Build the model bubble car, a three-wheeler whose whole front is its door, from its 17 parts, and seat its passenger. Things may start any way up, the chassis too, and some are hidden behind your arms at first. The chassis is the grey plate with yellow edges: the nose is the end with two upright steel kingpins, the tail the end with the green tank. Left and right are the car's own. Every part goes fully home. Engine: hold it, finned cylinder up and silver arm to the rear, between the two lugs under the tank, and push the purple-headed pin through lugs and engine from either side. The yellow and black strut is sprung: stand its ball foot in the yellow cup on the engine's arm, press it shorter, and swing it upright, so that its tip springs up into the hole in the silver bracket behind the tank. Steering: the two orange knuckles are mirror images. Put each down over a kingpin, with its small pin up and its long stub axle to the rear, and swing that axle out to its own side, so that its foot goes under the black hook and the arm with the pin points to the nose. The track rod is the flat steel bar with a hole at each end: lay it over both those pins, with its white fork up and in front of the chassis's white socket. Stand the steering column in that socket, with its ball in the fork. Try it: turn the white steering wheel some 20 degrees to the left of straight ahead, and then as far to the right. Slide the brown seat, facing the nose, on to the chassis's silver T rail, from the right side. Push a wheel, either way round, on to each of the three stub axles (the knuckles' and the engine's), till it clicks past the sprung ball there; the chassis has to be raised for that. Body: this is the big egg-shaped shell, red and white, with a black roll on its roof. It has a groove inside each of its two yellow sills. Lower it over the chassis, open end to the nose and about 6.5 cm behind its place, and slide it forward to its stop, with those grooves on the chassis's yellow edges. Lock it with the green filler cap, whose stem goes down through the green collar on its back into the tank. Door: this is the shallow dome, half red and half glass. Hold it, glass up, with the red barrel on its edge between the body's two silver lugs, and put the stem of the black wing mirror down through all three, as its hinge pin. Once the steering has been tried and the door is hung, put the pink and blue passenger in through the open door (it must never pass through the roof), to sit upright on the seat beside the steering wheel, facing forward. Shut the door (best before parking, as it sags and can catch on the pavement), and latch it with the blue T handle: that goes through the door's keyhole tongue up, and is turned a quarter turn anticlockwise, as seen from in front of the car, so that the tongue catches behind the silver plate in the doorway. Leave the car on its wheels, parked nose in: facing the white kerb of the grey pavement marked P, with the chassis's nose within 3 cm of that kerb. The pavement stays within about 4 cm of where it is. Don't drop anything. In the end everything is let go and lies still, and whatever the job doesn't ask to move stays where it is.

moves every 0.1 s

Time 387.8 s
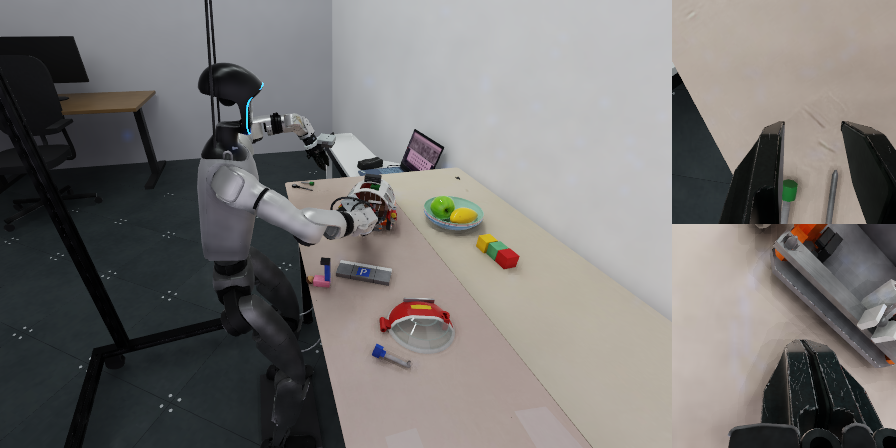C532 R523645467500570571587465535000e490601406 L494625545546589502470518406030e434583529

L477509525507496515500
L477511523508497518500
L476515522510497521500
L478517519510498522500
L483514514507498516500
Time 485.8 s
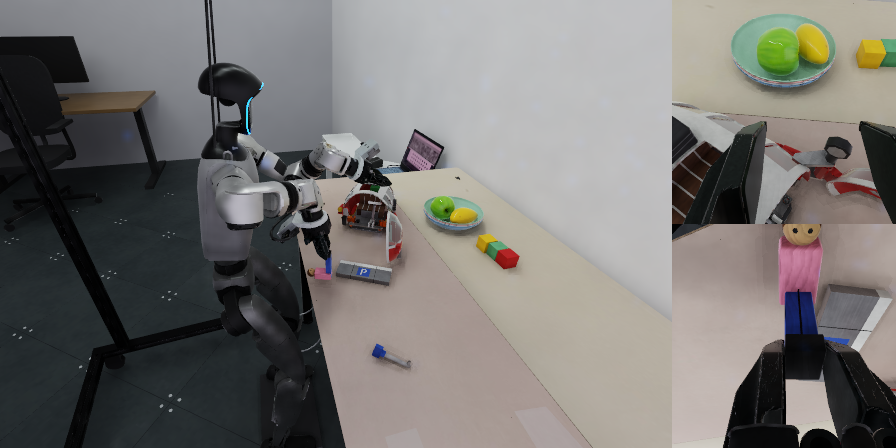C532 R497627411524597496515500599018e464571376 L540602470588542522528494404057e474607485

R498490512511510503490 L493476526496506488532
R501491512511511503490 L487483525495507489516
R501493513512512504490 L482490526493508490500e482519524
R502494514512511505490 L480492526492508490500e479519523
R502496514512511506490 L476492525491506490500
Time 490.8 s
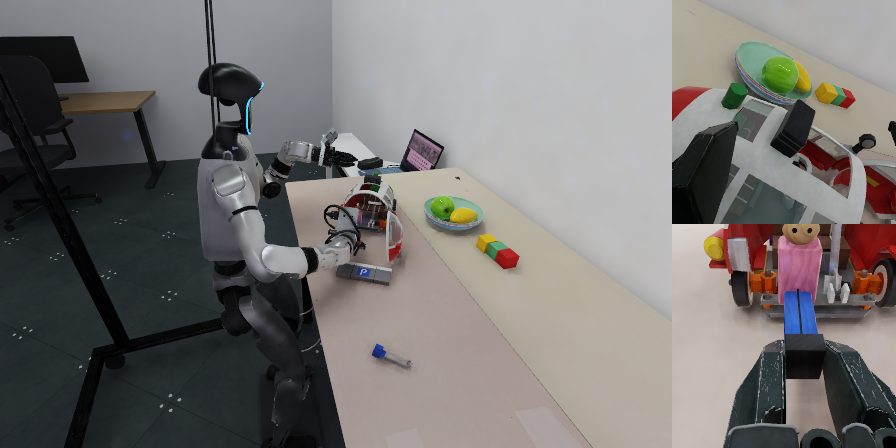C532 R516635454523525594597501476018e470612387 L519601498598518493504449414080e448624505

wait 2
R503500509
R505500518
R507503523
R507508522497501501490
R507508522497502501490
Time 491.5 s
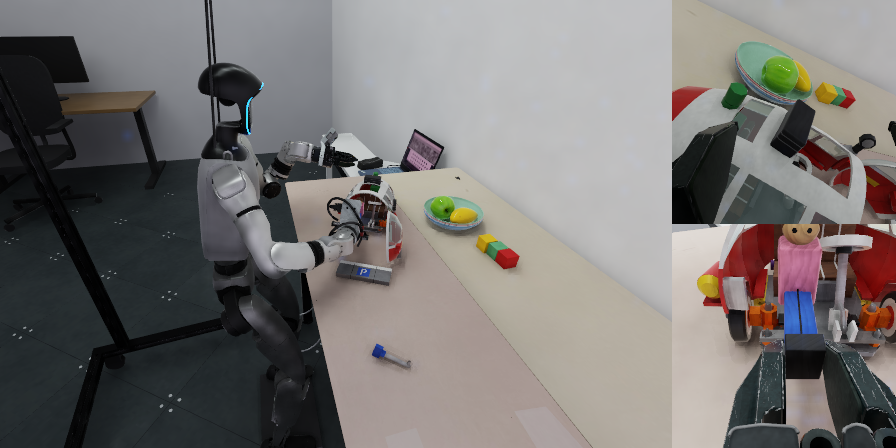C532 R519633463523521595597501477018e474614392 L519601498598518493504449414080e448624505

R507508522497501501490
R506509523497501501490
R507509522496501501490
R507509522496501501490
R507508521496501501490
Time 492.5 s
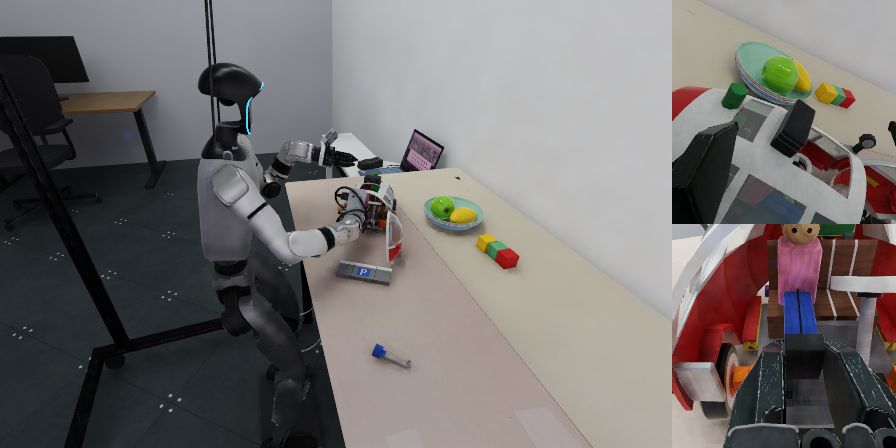C532 R523634480523522595597502476018e480616406 L519601498598518493504449414080e448624505

R502505508
R502506507
R502506508
R502506508
R500504506
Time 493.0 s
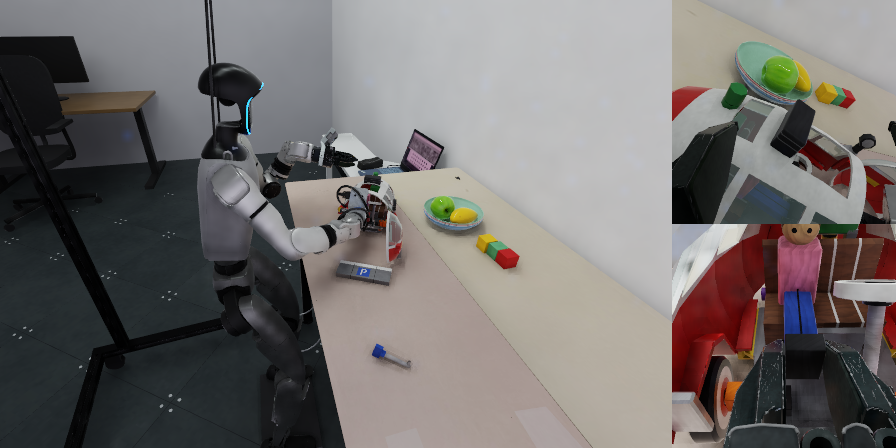C532 R525635483524523594597502475018e481616409 L519601498598518493504449414080e448624505

R500503503
R499502502
R499502502
R498501502
R498501502
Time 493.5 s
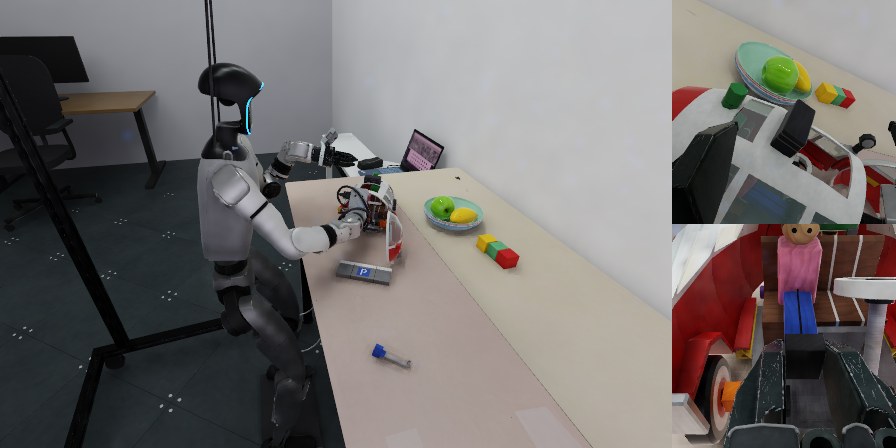C532 R525636483524524594597502475018e481616410 L519601498598518493504449414080e448624505

R498501502
hold
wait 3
R501501500
R501501501
R501503501
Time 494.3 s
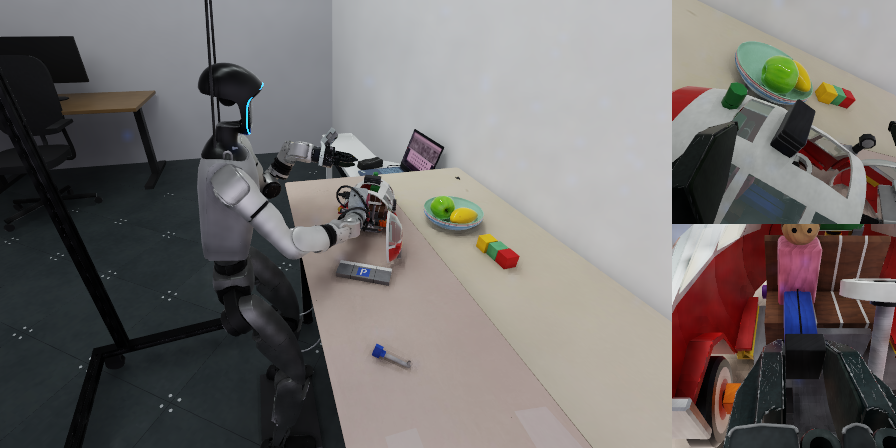C532 R525636484524524594597501475018e481616411 L519601498598518493504449414080e448624505

R501504501
R501503500500500500514
R501501500500500500510
R501501499500500500507
hold
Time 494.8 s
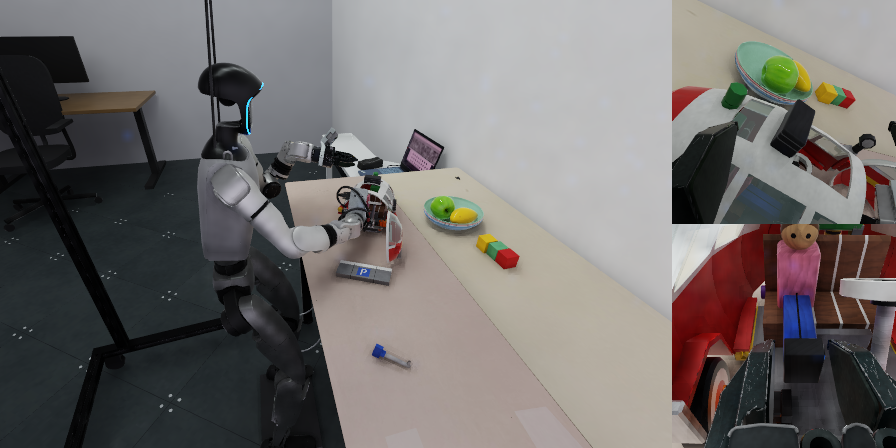C532 R525636484524523594597501475027e481616411 L519601498598518493504449414080e448624505

R500502499
hold
R498500493
R496500485
R493499481
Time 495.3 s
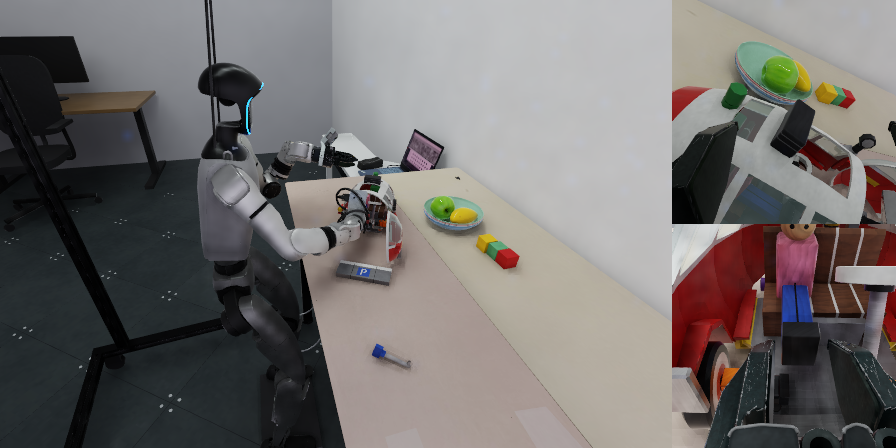C532 R524637481524524594597499476027e481616408 L519601498598518493504449414080e448624505

R494498480
R493497481
R494497481
R495497483
R497498490
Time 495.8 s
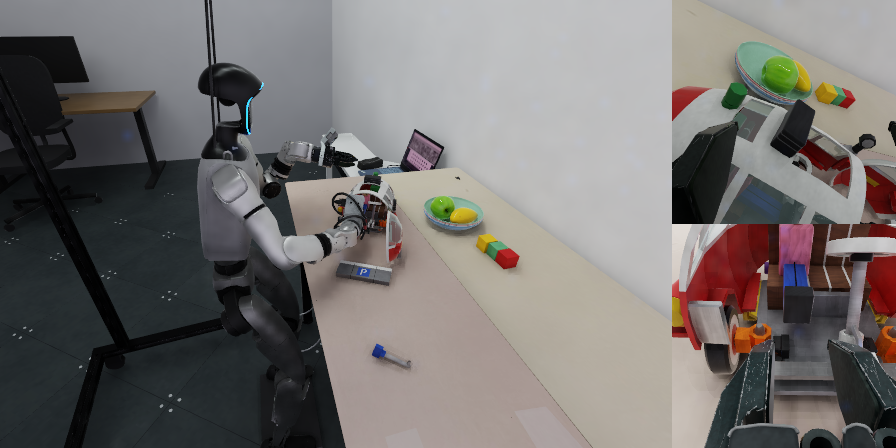C532 R522636473524524594597499476027e478616400 L519601498598518493504449414080e448624505

R498498492
R498499491
R498500489
R498499490
R498498491
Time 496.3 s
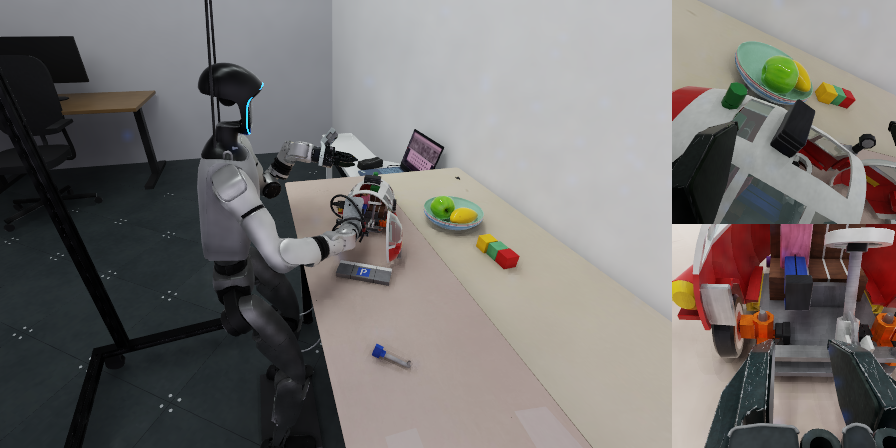C532 R520636470523524594597500476027e476616398 L519601498598518493504449414080e448624505

R498498491
R499498493
R500498495
R501498497
R501499497
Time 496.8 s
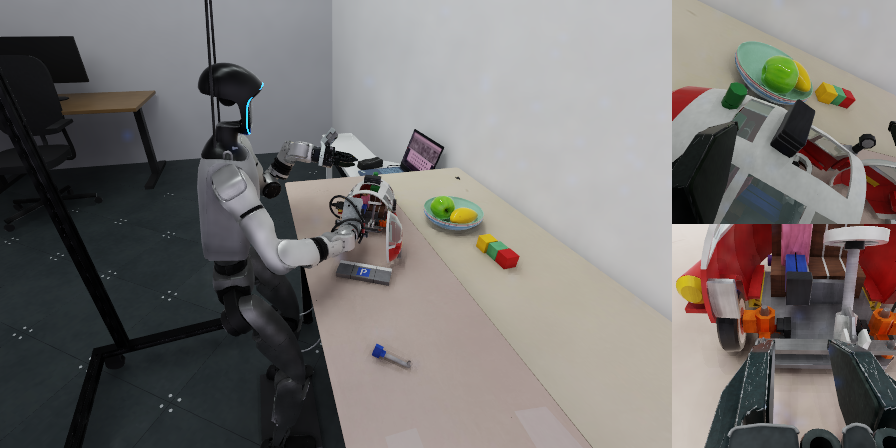C532 R520636468523524594597500476027e476616396 L519601498598518493504449414080e448624505

R501499497
R501500497
hold
hold
hold
hold
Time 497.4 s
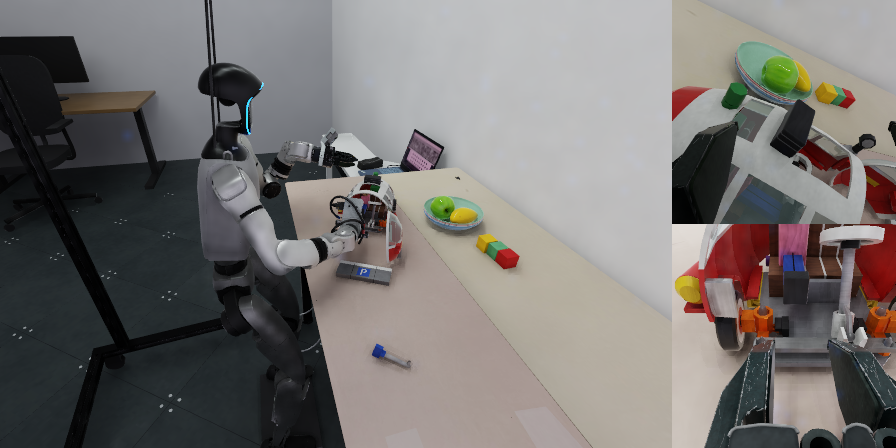C532 R520635467524524594597501475027e475615395 L519601498598518493504449414080e448624505

R499494489497498498473
R497488478494495496473
R496484469490493495486
R494484468488493496500
R495485469489494496500
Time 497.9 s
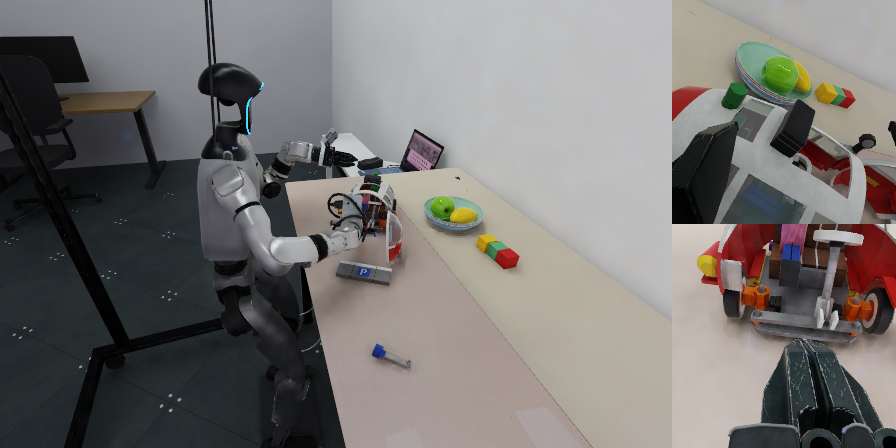C532 R519630456518534592598491484000e475607387 L519601498598518493504449414080e448624505

R499487467487497496500
R502489464485499496500
R503492471487500497500
R507494471486503497500
R511494467485506497500
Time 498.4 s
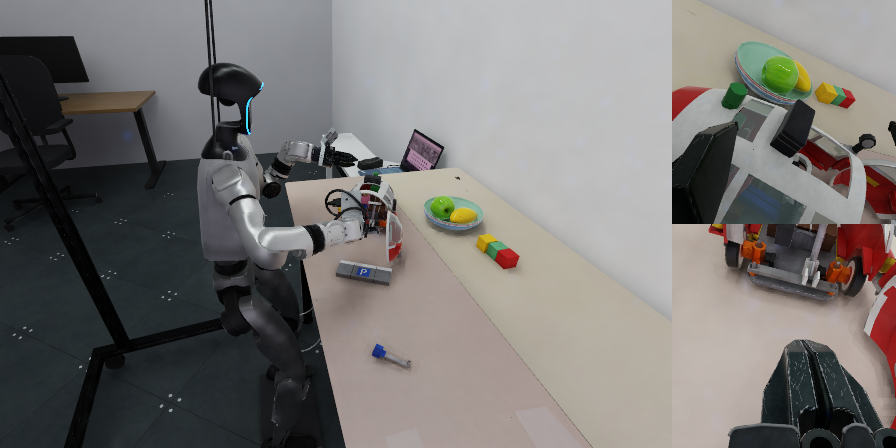C532 R519625442519551584598482489000e473597380 L519601498598518493504449414080e448624505

R512495470487506497500
R514494472489508497500
R519494468488510496500
R519494469489510496500
R522494469491512496500
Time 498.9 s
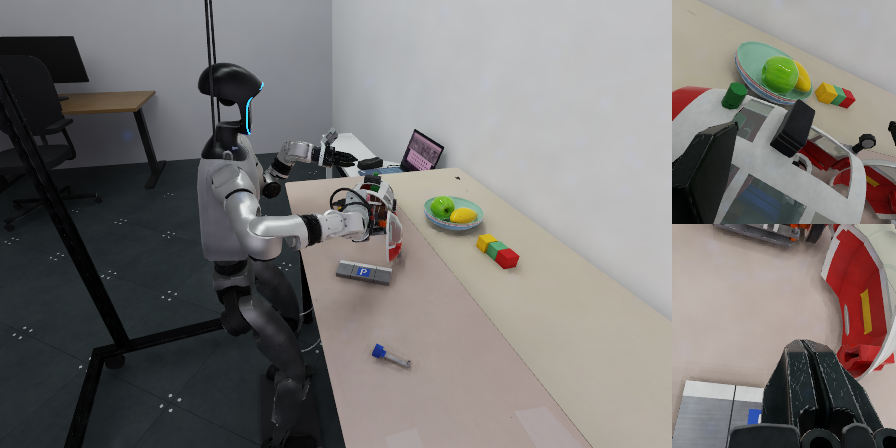C532 R525623431529563572595475483000e471589377 L519601498598518493504449414080e448624505

R526493465490515495500
R526493466491514495500
R527493466492515495500
R529493463494517495500
R529493463494517495500
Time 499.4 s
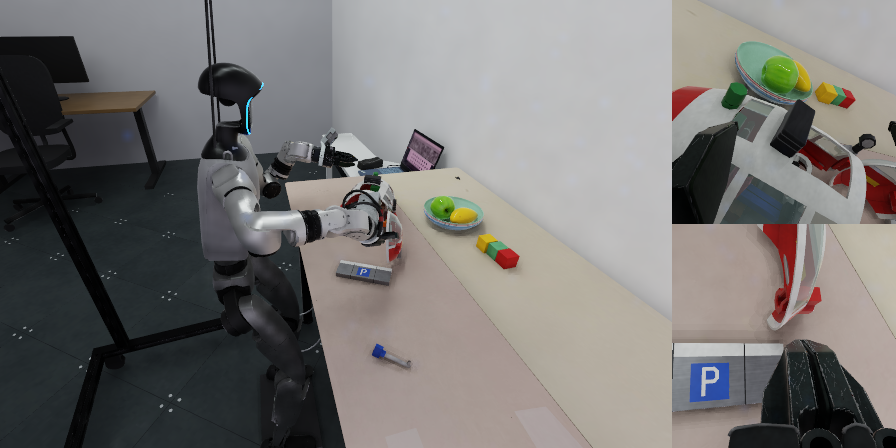C532 R534620419545567559589467469000e471586377 L519601498598518493504449414080e448624505

R531495464497518497500e505508503
R534498464500519498500e509512506
R531500467501517499500
R531504483504512502500
R531512501509507506500
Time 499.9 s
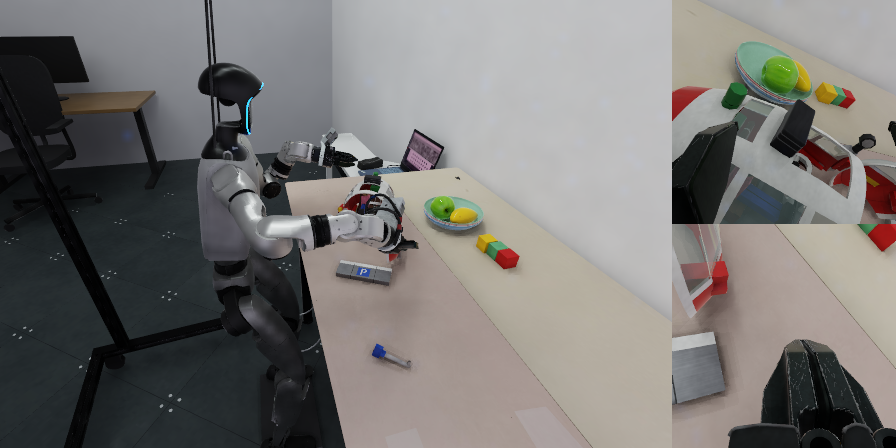C532 R547620412556563554582469451000e476591380 L519601498598518493504449414080e448624505

R524514503507505507500
R513513510504500508500
R507506519502495507500
R506504527503492507500
R504505514501496505500
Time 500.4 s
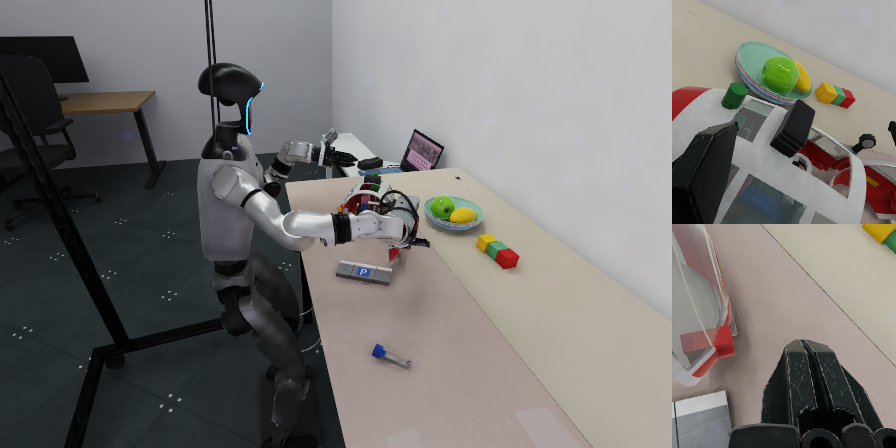C532 R552623422546563563587483454000e485594391 L519601498598518493504449414080e448624505

R501504510499496504500
R499501511499496504500
R499499515499495503500
R500500510499496503500
R500501507499497503500
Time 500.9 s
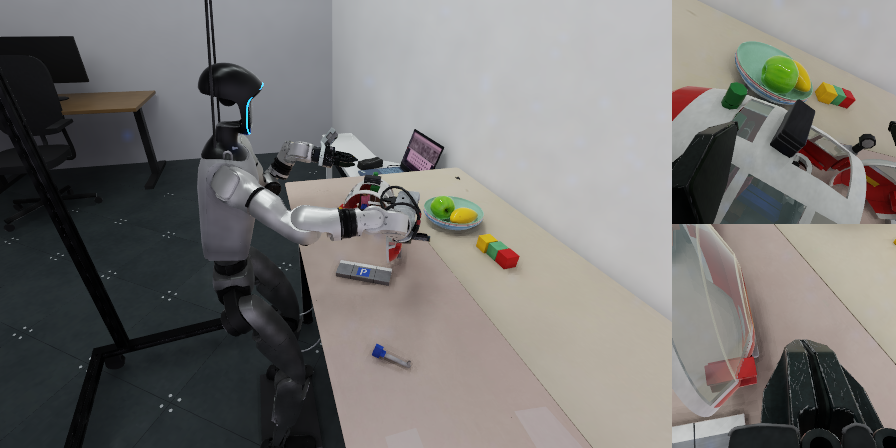C532 R552623429537564567591488461000e488594395 L519601498598518493504449414080e448624505

R501501505499498502500
R500500505498498501500
R500499506498498501500
R500499507499498502500
R501500505
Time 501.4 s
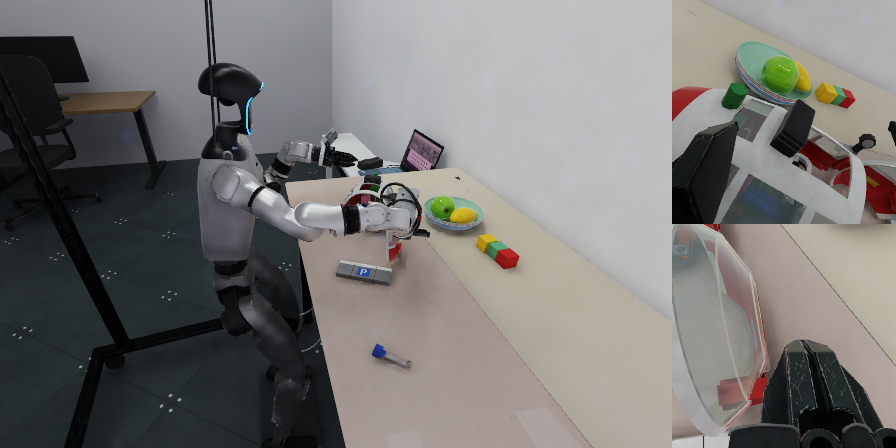C532 R551622432533564570593491465000e490593398 L519601498598518493504449414080e448624505

hold
R501500498
R501500498
hold
R502499498
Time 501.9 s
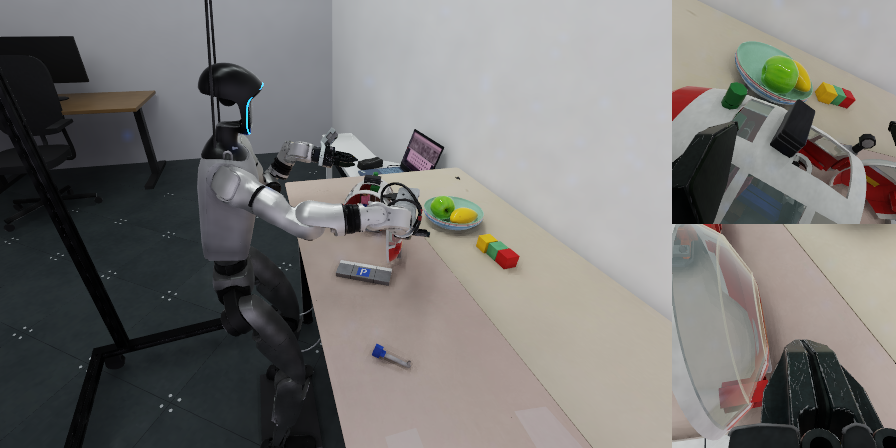C532 R551623433532565569593491465000e490593399 L519601498598518493504449414080e448624505

R501500499
R501500499
hold
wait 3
R494501501
R489502502
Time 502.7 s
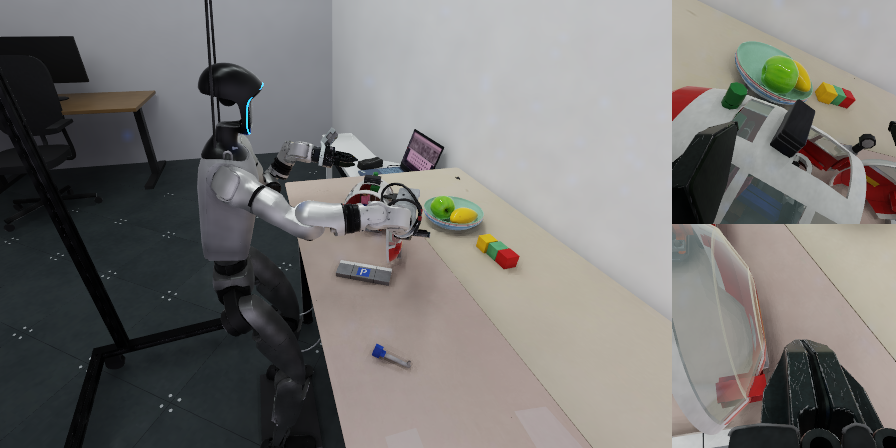C532 R551623432533566567593491464000e489593397 L519601498598518493504449414080e448624505

R484501505
R484497508
R481497508501500499500
R478496509501501499500
R475496509500503500500
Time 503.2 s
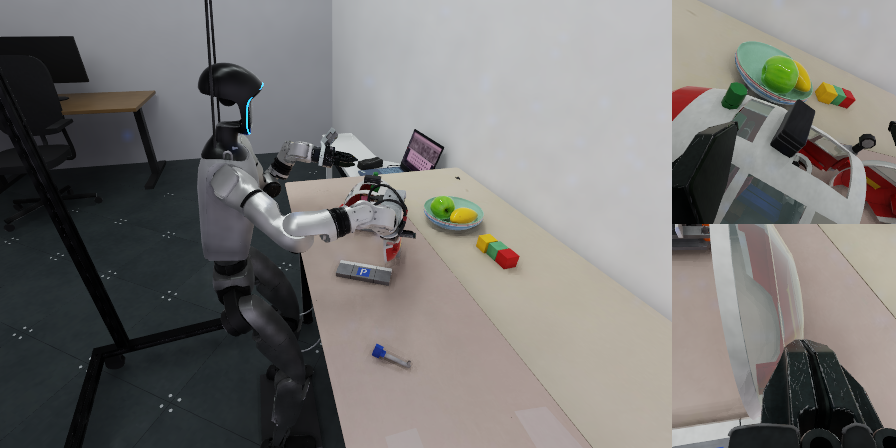C532 R543625433534568566592490463000e484595389 L519601498598518493504449414080e448624505

R475495510500503500500
R475495510500504500500
R475496510500504500500
R477496512500504500500
R478496514500503500500
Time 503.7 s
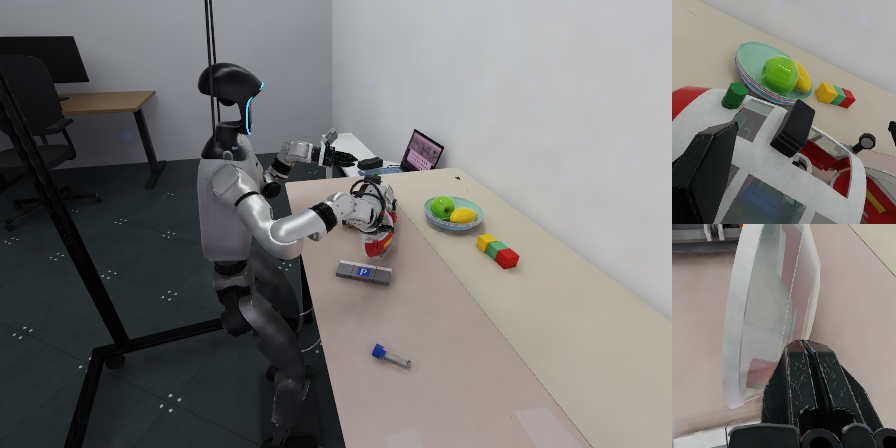C532 R532624437537569562590489459000e480595384 L519601498598518493504449414080e448624505

R479497514500504501500
R479498514499504502500
R480498516499504502500
R481499516499505502500
R483498518499505502500
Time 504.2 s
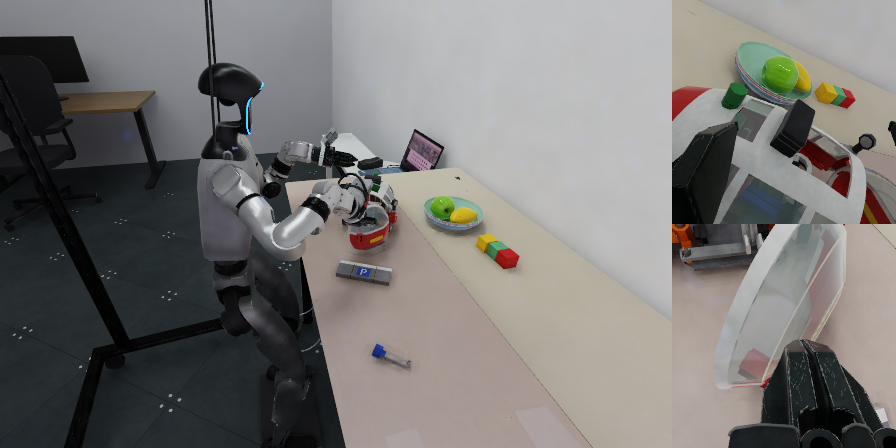C532 R524624445539571558588490454000e481598387 L519601498598518493504449414080e448624505

R485499518499505502500
R487499518499505502500
R487500517499505502500
R489500518502504500500
R491500518505504498500
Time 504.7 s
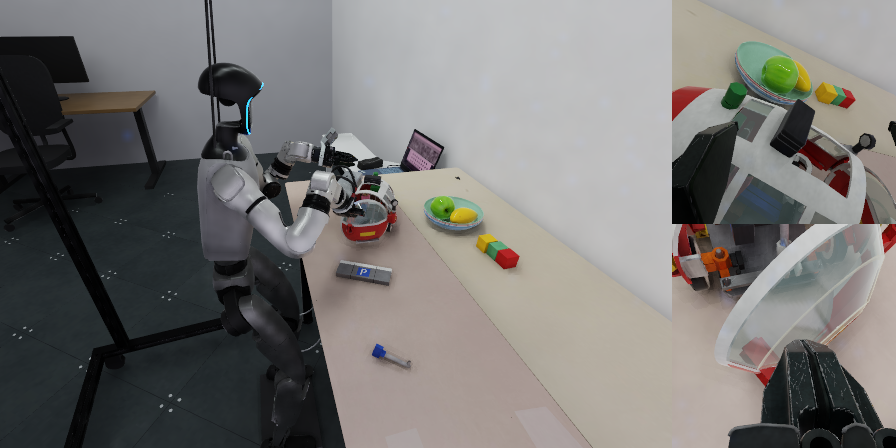C532 R518623455542571557585491449000e484606397 L519601498598518493504449414080e448624505

R495500520509504496500e495511504
R496500522512503495500e493510499
R497499519512502495500
R497498517510501496500
R500497511507501496500
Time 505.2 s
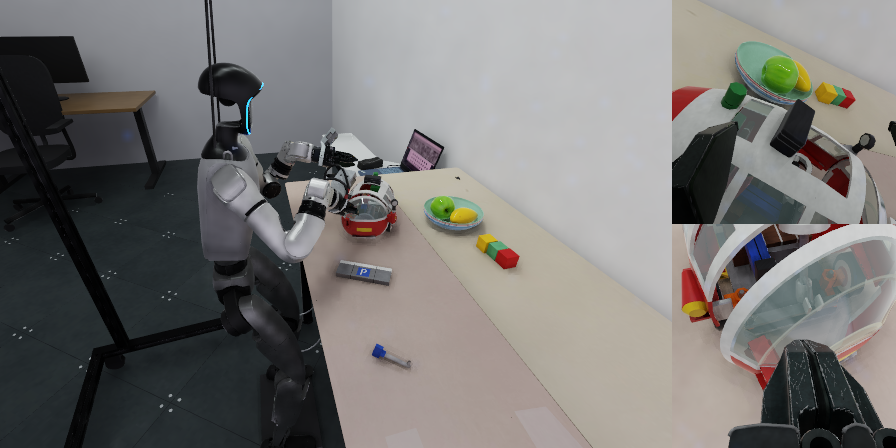C532 R516623462547561564583492445000e482610399 L519601498598518493504449414080e448624505

R500498510506501497500
R499499509506501497500
R499499509506501498500
R499499509505501498500
R500499510504501499500
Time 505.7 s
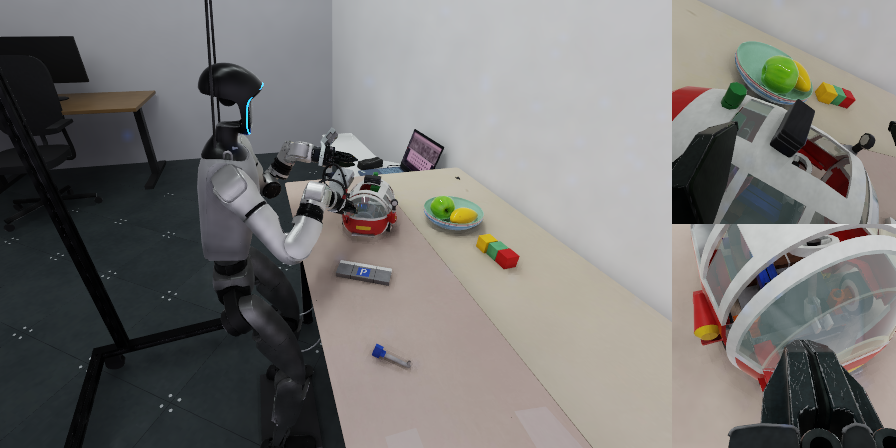C532 R516623466550555567583493444000e481612400 L519601498598518493504449414080e448624505

R501500509503501499500
R503500508
R501497499
R498496491
R496496487
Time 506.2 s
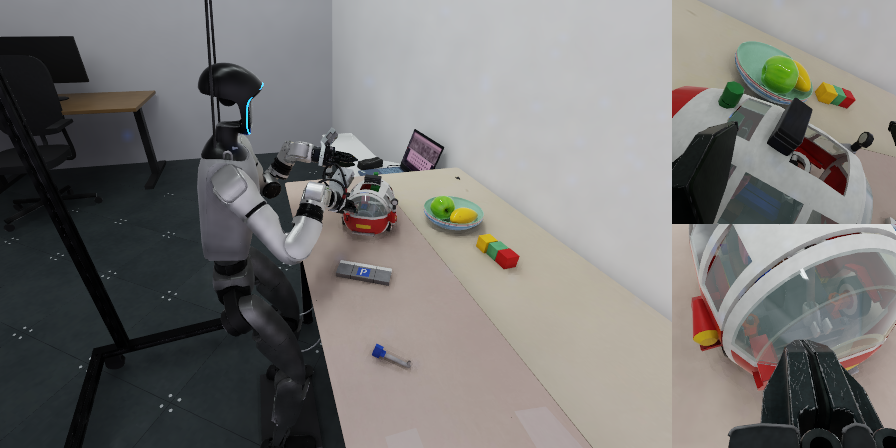C532 R517622466551554567582492443000e481613400 L519601498598518493504449414080e448624505

R496497492
R496498494
R496498494
R496499492
R496499492
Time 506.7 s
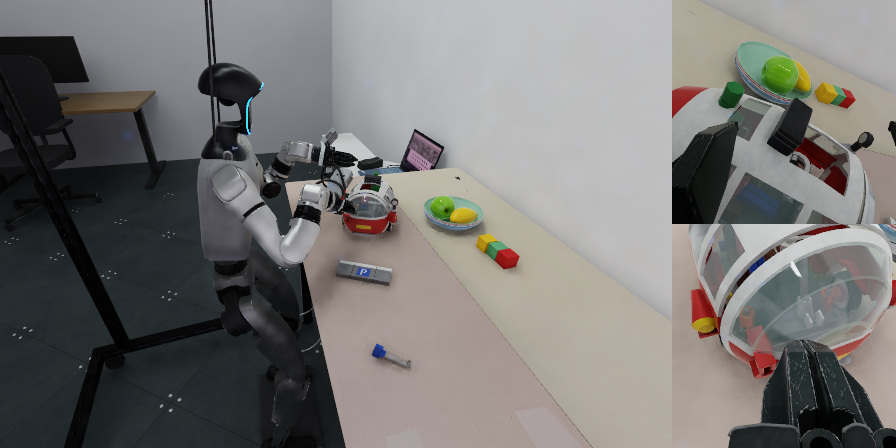C532 R516621463551553567582492443000e480612397 L519601498598518493504449414080e448624505

R496499492
R496498493
R496499495
R497501498
R498501499
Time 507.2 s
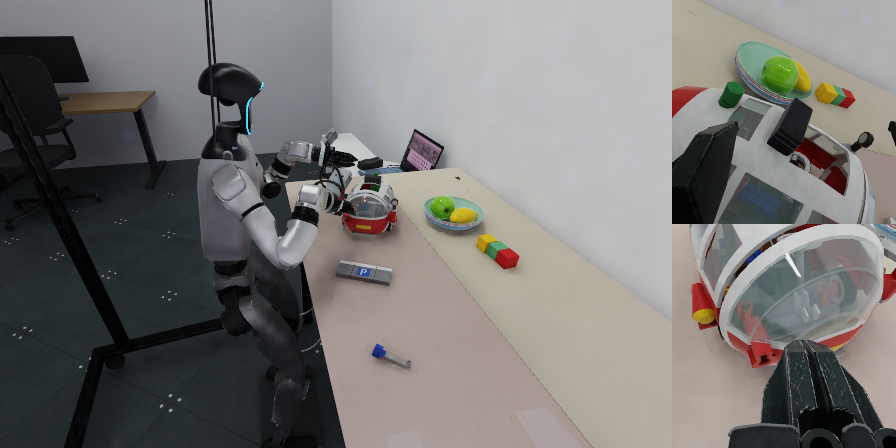C532 R515620461551553568582493444000e479612395 L519601498598518493504449414080e448624505

R498502499
R499502499
R499502499
hold
hold
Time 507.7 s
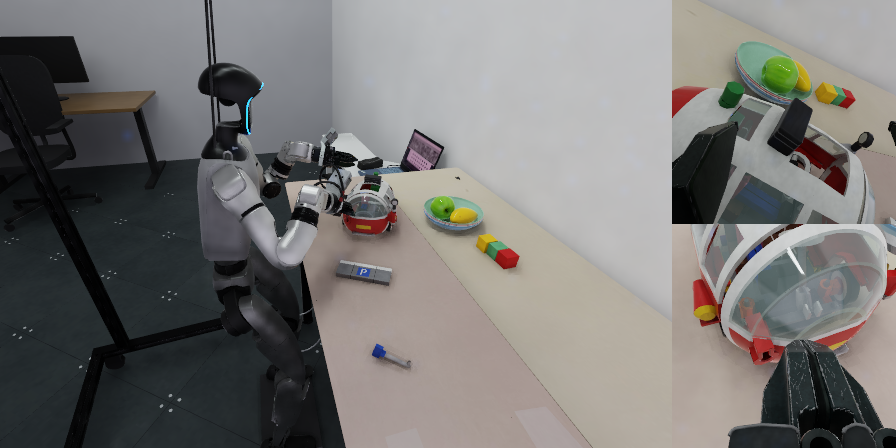C532 R515621461551553568582493444000e478612395 L519601498598518493504449414080e448624505

hold
hold
hold
R506496491501504499521 L502502497503502501460
R513493481502508499521 L504504494506504503460
R518491471503512498515 L507506491510506504468
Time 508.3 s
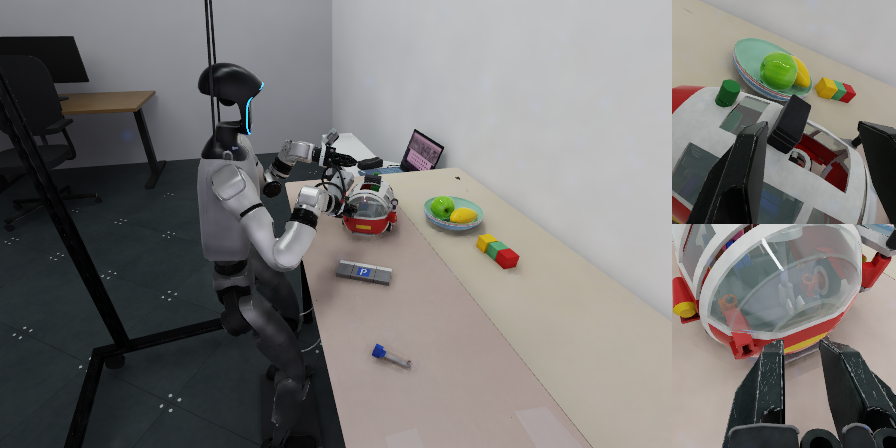C532 R517620456555553564578493438019e477612393 L520601496598520491502452412043e448623506

R518490467505513498500 L508507491512507505488
R517490467505513498500 L508507492513507505500
R516492466505514498500 L507507494513507505500
R516496465506515499500 L507507495514508505500
R513498470505513499500 L506506496512507504500
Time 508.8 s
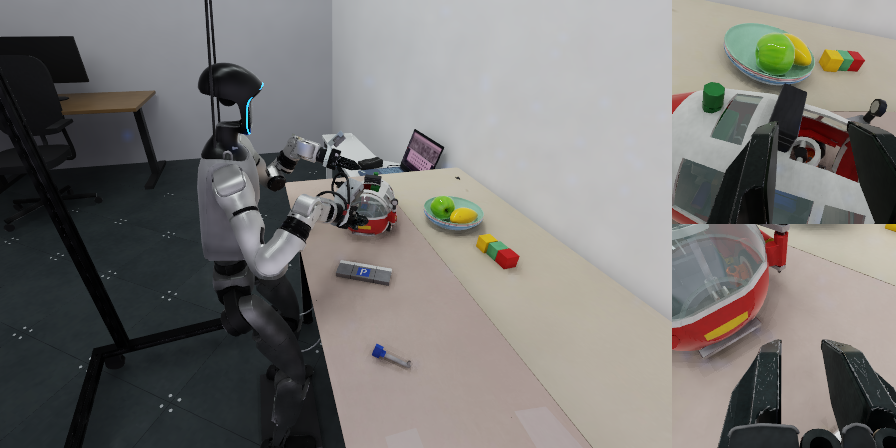C532 R524619440568549554563497423020e470611385 L523604493595529485494470405036e452618510

R513502469504513499500 L506506499512507504500
R513507464503516499500 L506505501513508505500
R511507468503514500500 L505503502511507504500
R511507468503514499500 L505501504511507505500
R510510466502515500500 L505499507512507505500
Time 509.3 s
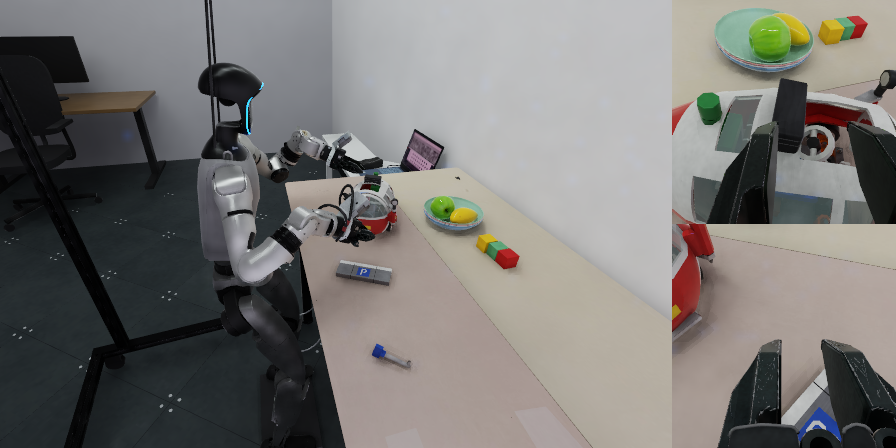C532 R528623427577548541547501411020e462613382 L525605493590538479483486402036e454612514

R508511468501514500500 L504498509511506504500
R507510467501514500500 L504506507509505506500
R506512463501516500500 L504511505509505506500
R505512465500515500500 L505511505509504505500
R504511464500515499500 L503506505505502503500
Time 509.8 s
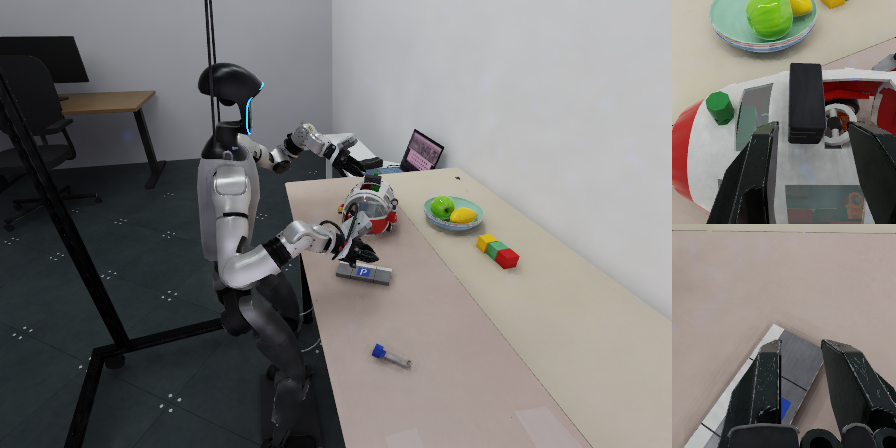C532 R529629413584549525527504404020e455615381 L526610495584549477474498403036e456606518

R502511461499515499500 L503499503
R501511462499515499500 L503495503
R499510462498514499500 L502494504e498495504
R497511460498515499500 L502494503e498495504
R496511459498514499500 L502493502
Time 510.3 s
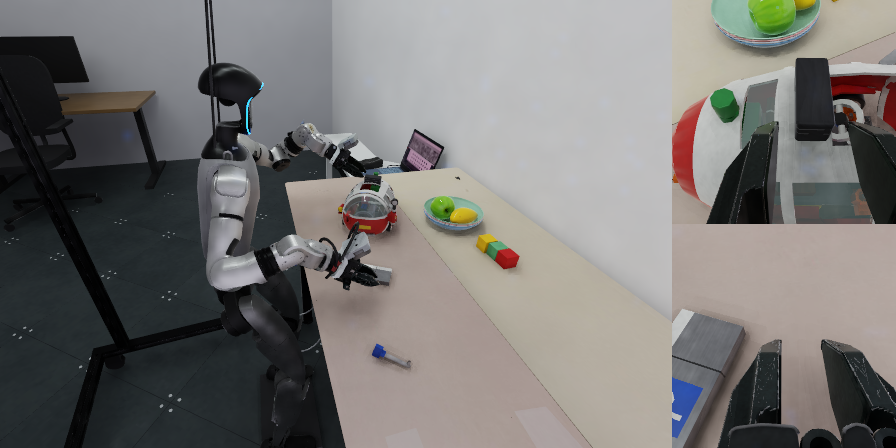C532 R528635396587549506505502400020e448616381 L526610495583550478474499403036e455604519

R495509459498514499500 L502495500
R494509458498514499500 L501497502
R492509458498515499500 L501498502
R490509458498515498500 L500498501
R488508458497514498500
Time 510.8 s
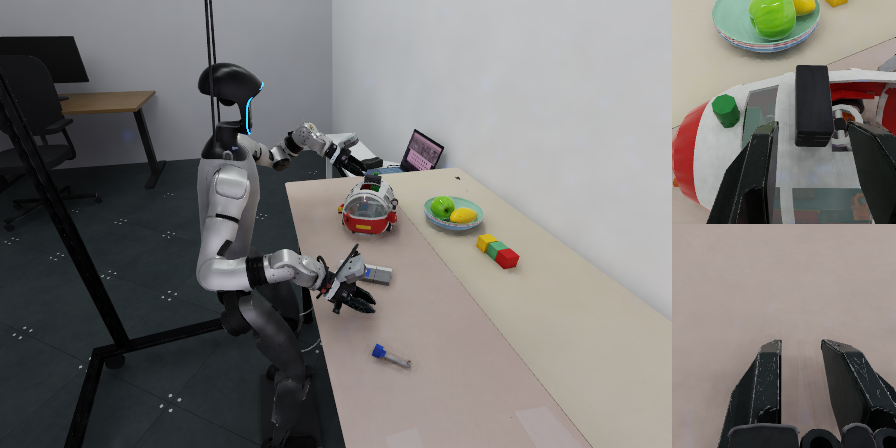C532 R525639379587548486484501401020e443617382 L527609496584549478475499403036e456604519

R488507460497513498500
R492504472498509498500
R492503477499507498500
R491503479499506499500
R491504479499506499500
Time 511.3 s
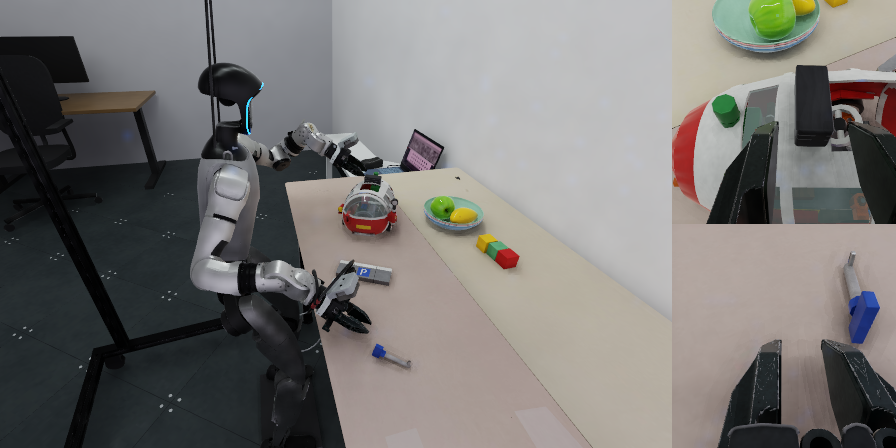C532 R521641368585546475471501404020e439617383 L527609496584549478475499403036e455604519

R492503482499506499500
R493502485499505499500
R494502487498504499500
R494502488498503500500
R494502489499503500500
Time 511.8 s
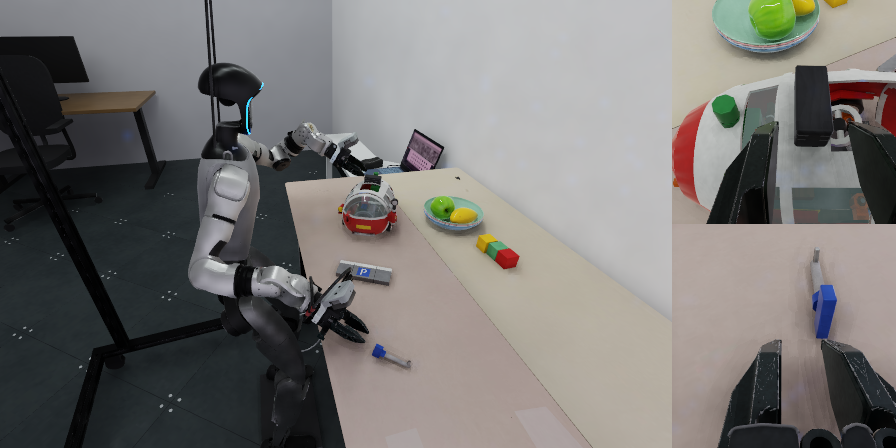C532 R520642363584544470466501406020e438617383 L527609496584549478475499403036e455604519

R494502489499503500500
R495502490499503500500
R496502493
R496501495
R497501497
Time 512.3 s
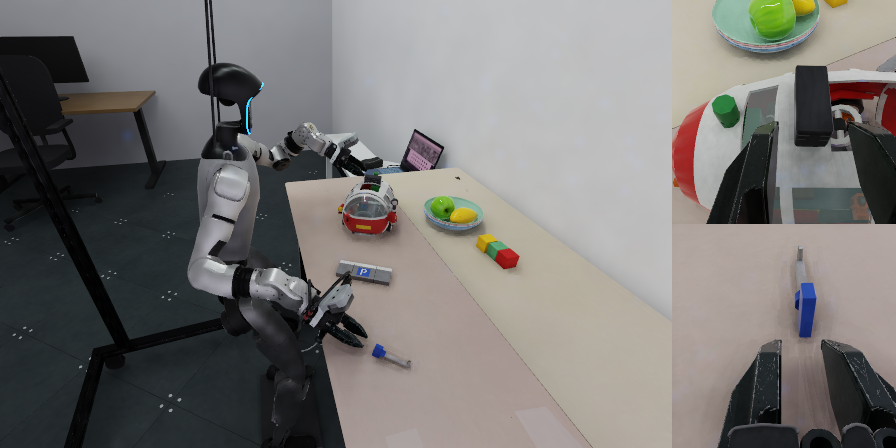C532 R519642361584544467463501407020e437617383 L527609496584549478475499403036e455604519

R497501497
R497501498
R497501498
R498501498
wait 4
R506504497
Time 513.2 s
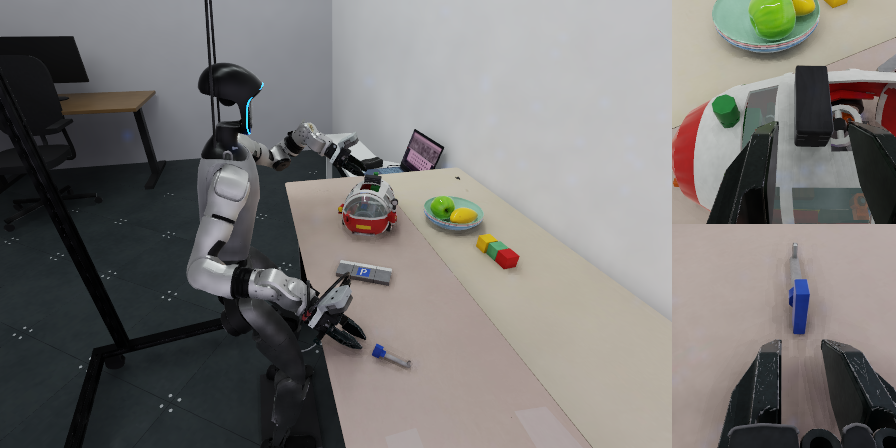C532 R518643360584544467463500407020e437617383 L527609496584549478475499403036e455604519

R512506494
R511506495
R509506496
R509506497
R510505498
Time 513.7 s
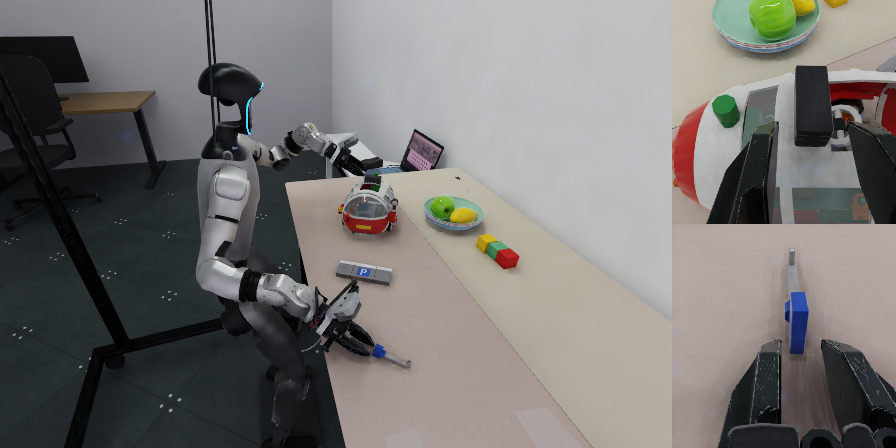C532 R522645358583544466462500407020e442618383 L527609496584549478475499403036e455604519

R508505498
R506503499
R507503499
R508503499
R509503499
